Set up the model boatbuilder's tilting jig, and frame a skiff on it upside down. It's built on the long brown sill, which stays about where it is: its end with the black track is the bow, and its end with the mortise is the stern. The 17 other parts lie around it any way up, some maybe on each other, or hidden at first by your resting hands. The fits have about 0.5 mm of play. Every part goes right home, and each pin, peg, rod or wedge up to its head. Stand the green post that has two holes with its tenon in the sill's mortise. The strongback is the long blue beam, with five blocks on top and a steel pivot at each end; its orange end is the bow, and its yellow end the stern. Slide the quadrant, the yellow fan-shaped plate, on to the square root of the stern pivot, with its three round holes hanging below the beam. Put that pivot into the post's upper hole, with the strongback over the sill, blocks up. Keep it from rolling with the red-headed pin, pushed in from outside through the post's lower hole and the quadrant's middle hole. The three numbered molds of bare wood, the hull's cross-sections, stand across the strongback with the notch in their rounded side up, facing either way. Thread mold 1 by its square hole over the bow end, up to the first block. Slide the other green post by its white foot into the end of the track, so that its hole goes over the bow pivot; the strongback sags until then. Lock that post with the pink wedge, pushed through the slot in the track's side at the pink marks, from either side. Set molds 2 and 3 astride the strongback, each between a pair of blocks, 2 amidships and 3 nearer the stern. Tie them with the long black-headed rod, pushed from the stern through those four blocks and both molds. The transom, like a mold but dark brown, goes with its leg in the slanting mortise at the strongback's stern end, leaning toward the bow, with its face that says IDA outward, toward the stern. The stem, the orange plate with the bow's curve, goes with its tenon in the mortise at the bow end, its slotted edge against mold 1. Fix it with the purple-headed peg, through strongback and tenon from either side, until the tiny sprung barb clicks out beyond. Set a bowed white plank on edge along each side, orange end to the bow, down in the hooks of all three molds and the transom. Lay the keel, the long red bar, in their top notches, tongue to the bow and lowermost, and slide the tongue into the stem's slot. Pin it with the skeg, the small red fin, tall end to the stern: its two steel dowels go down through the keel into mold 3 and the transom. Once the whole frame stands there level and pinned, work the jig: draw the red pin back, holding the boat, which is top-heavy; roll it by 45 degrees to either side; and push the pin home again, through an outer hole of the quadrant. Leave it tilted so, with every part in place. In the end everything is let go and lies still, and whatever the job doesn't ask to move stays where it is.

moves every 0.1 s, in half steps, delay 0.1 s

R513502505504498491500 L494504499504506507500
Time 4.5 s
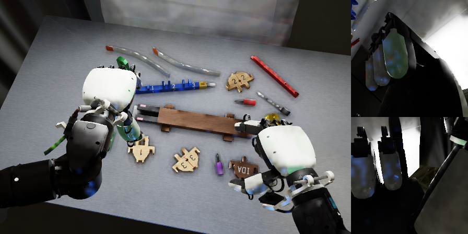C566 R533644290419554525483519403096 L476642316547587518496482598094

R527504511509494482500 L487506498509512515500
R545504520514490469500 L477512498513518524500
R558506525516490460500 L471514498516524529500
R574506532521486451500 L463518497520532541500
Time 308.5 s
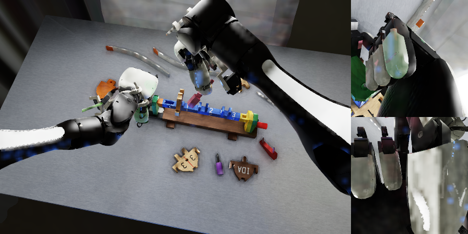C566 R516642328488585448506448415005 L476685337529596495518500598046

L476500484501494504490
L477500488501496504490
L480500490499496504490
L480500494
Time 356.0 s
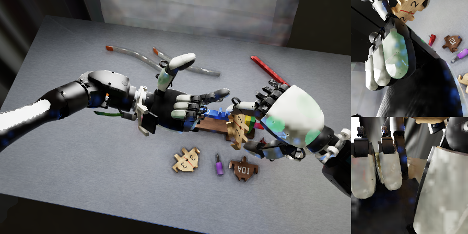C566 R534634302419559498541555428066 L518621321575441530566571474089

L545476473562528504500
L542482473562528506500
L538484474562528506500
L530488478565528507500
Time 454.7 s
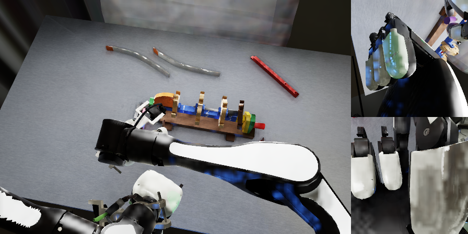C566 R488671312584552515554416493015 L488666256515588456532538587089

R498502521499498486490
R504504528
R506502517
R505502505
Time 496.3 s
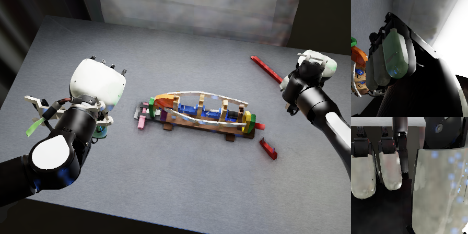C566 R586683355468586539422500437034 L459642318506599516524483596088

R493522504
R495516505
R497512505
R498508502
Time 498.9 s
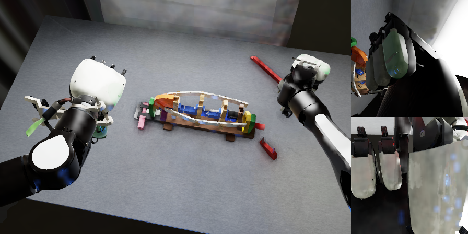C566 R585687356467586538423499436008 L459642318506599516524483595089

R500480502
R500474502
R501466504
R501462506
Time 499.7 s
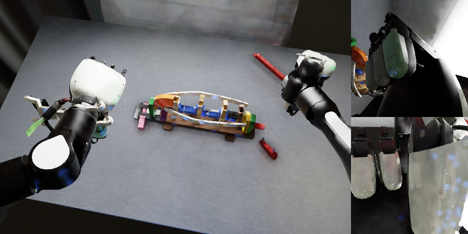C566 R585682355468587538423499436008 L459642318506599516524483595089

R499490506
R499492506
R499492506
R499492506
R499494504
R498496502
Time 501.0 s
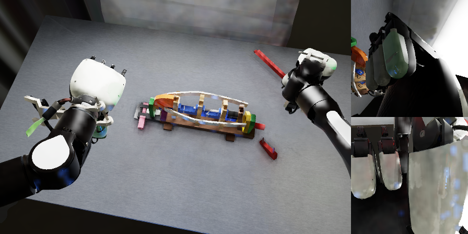C566 R584680356464581546418497443008 L459642318506598516524483595089

R505490503518528527496
R503486505523536532496
R503484504526542538496
R502482502528542539496
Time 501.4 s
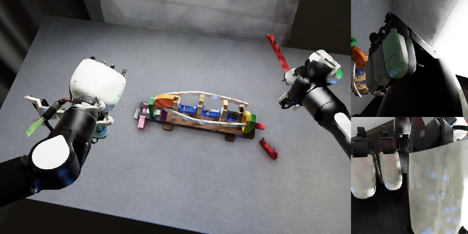C566 R584675359461559571408482465008 L459642318506598516524483595089

R502482502528542539496
R502484500526544540496
R500484498526544540496
R495484497528544539496
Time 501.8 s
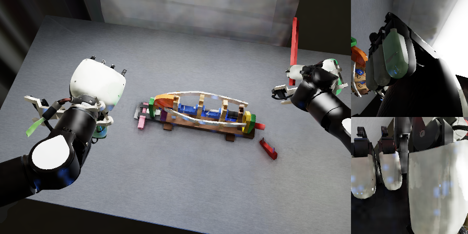C566 R584670361475530592410459488008 L459642318506598516524483595089

R493484497528544539496
R491484496526544540496
R491482496528544539496
R489480494528544539496
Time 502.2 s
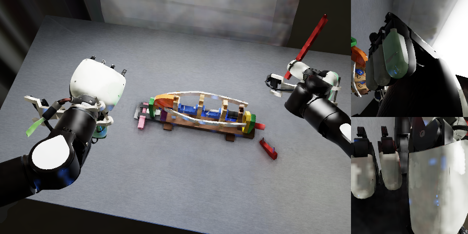C566 R584665361499506600422437503008 L459642318506598516524483595089

R484480493526544540496
R482480489526544540496
R480476492528544539496
R473476489529544541496
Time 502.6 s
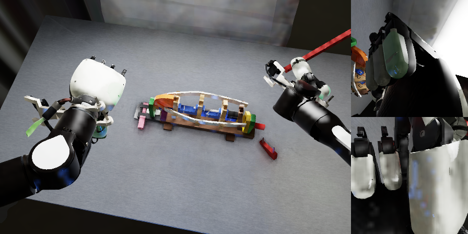C566 R583659359539487591450414509008 L459642318506598516524483595089

R471476489527544542496
R471474487526544540496
R471472486526544540496
R470470484526544540496
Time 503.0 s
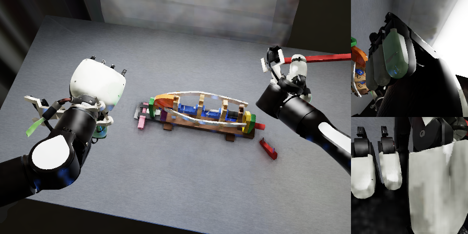C566 R580653356571486569480402501008 L459642318506598516524483595089

R468470482526546540496
R465468480524546540496 L517496505496500493496
R463468479524546540496 L534492507493498485500
R463468479524546540496 L560480516486496472488
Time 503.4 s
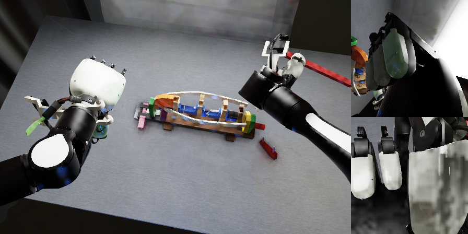C566 R575647351593500536507402483008 L462642319513599512521486597087

R463468477524546538496 L584472520480496463489
R462468475522548538496 L607458527472494453475
R462466475520548541496 L621450533465494448480
R460468473520550541496 L631442535460494445470
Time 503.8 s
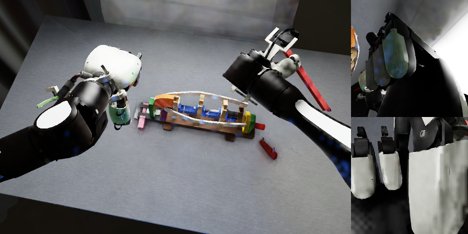C566 R570641346597522507523409464008 L478636322539592495515499599065

R460468471520550541496 L633440532458494445478
R458470472520550539496 L628444529457494449473
R458472472518550539496 L622450527458496451482
R456476472518550539496 L606466520461496459489
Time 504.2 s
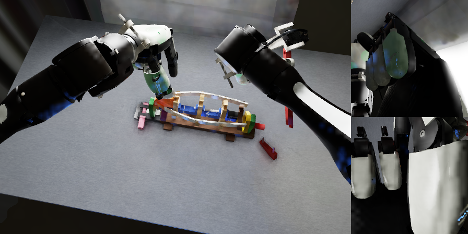C566 R561636338580554473529427438008 L504626327572563471515528595031

R455478470518550539496 L589480515464494464500
R456482472516550540496 L567506507473496477500
R456484474516550540496 L549524500481498486500
R454488475516552540496 L534532495491500494500
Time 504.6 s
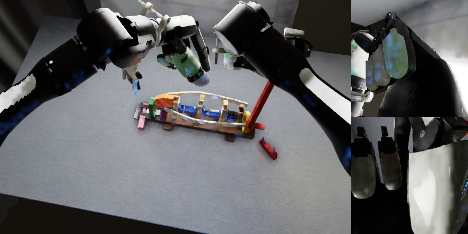C566 R551633332546577456519443420008 L516627328582545464517541589029

R453492477516552538496 L523532493
R455496478513550536496 L513520493
R457498480513550536496 L505508495
R464498485510544531496 L504500497
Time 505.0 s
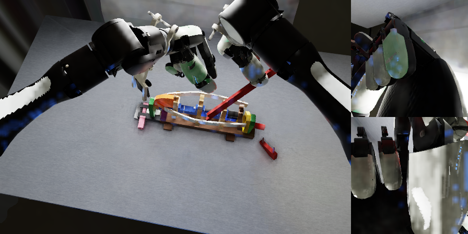C566 R541632327504589455500455411008 L518631327582544463518542589029

R469500488509538527496 L504498499
R473502489507534523496
R478500490506528519496
R484500493505522515496
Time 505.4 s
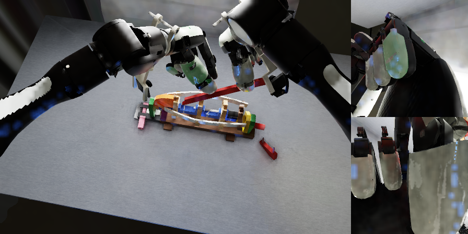C566 R536632325479590461486458411008 L519630327582544463518542589029

R486500493502516512496
R493502495501508506496
hold
hold
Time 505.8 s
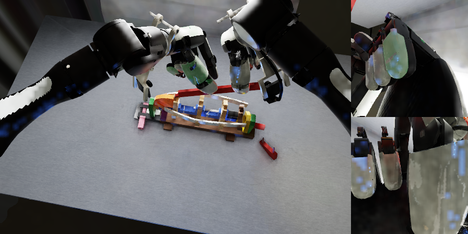C566 R534633324473589463483458411008 L519630327582544463518542589029

hold
hold
L505508497498500500500
L509516494496502503500
L513522491
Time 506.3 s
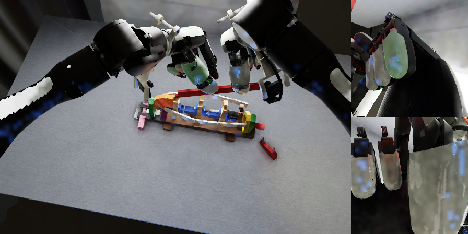C566 R534633324473589463483458411008 L520632326581544462518543589029

L513524493
L511522494
L509520494
L507514495
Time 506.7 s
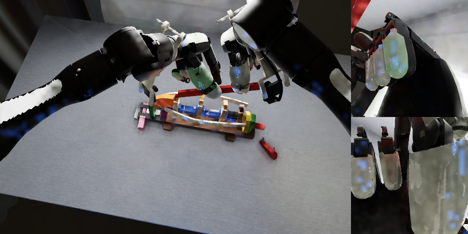C566 R534633324473589463483458411008 L522635326581544462518543588029

L505512495
L502506498
L500504498
hold
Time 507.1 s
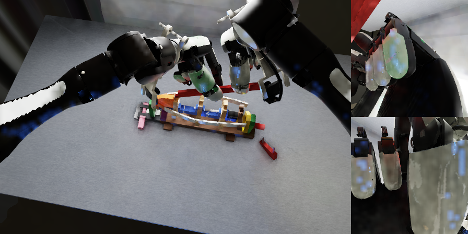C566 R534633324473589463483458411008 L522636325581544462518543588029

hold
L500502498500500500473
L500502498500500500473
L500502500500500500485
L498502500500500500495
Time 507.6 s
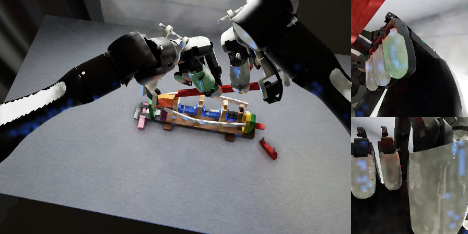C566 R535633324474589463482458411008 L523636325581544462519543588008

L498502500500500500495
L498502500500500500495
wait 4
R500498500500500500517
R500500500500500500517
R500500500500500500511
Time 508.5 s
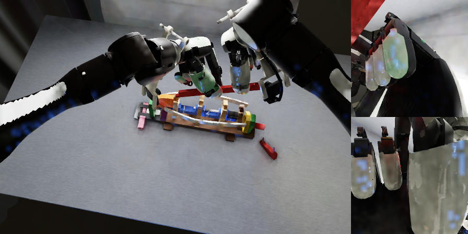C566 R535633324474589463482458411012 L523637325581544461519543588008

R500498500500500500507
R500498500500500500506
R500500500500500500505
hold
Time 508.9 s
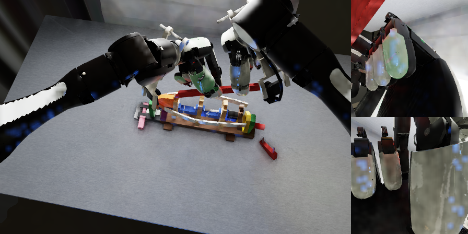C566 R535633324474589463482458411015 L523637325581544461519543588008

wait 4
R503482504 L503514495502504510495
R504464507 L506528489506506519495
R510464510507496503514 L507536493516508529495
R515474511511490504514 L503538495525510534495
R528506507515482505530 L509542496524510530495
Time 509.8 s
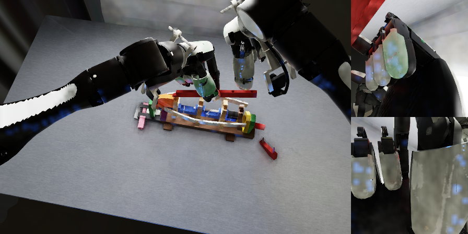C566 R536627326474590465487461409021 L522643325570562465515536592008

R538530507520478506527 L513548493521512524495
R548552505524476505540 L511550494511508514495
R553568502523478504532 L507544495503504505495
R555572497523478504540 L504528497
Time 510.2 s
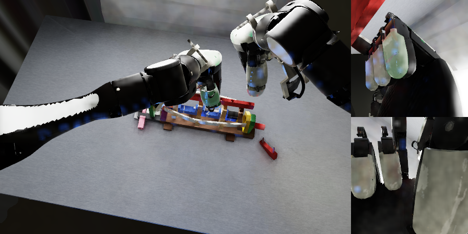C566 R543635328476594476504476403055 L523651324561572468516529594008

R553570498523478504531 L500510502
R548564494521480504528
R544558495519482502519
R536546495515486501512
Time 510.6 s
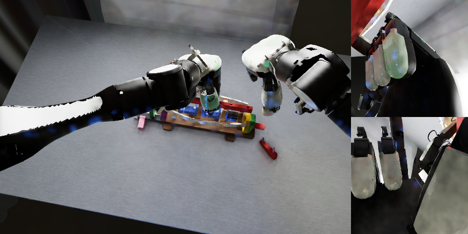C566 R553648328477596487520492402086 L523653325560573467516529594008

R530538496513488502508
R522528498511490502506
R520524496508494500500
R511512496
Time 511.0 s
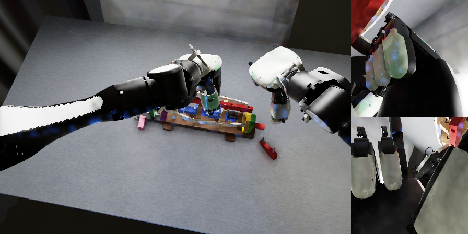C566 R556653327476597492525498403089 L523653325560573467516529594008

R505506497
hold
hold
hold
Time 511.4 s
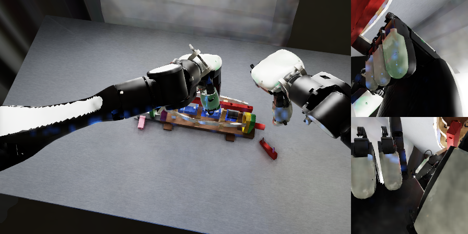C566 R557654327477597493526499403089 L524653325561573468516528595008

L502504498502498500495
L504510497506496501495
L501516496
L498518492
L499514496
